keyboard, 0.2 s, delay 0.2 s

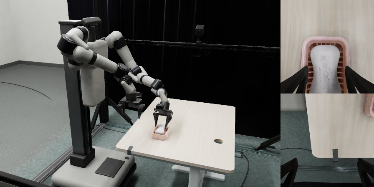R -48 577 1238, 0 100 0, 94 0 -34, 88. L 117 666 1292, -20 81 -55, -94 -1 34, 55. Camera 724, 0 34 94, 100 0 0

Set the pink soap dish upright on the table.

R> z2 L> a3 r28 w16 x1
